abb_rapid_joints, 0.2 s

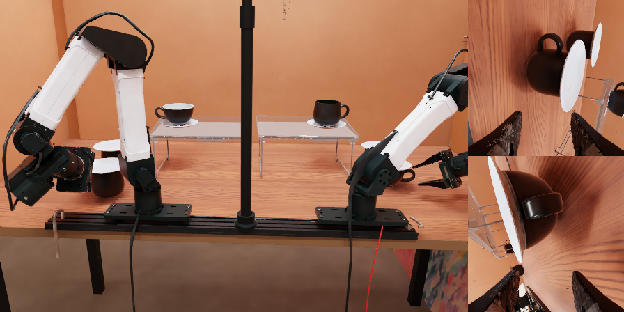R joints -69 138 91 -92 -47 -49, 218 -474 67, 51 73 -45, -36 -29 -89, 43. L joints 124 91 39 -76 50 48, 45 416 112, 86 11 -50, 51 2 86, 46. Camera -806 8 443, 95 5 -31, 5 -100 0
T_ROB_R: MoveAbsJ [-68.6,137.6,91.3,-92.3,-47.1,-49.1], vmax, fine, tool0;
T_ROB_R: g_MoveTo 43.4;
T_ROB_L: MoveAbsJ [123.7,91.2,39.2,-75.6,50.4,47.8], vmax, fine, tool0;
T_ROB_L: g_MoveTo 46.3;

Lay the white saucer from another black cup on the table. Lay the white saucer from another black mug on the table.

T_ROB_R: MoveAbsJ [-70.0,134.9,93.1,-91.8,-51.5,-48.9], vmax, fine, tool0;
T_ROB_R: g_MoveTo 43.9;
T_ROB_L: MoveAbsJ [123.1,91.6,36.1,-76.8,52.5,48.3], vmax, fine, tool0;
T_ROB_L: g_MoveTo 47.0;
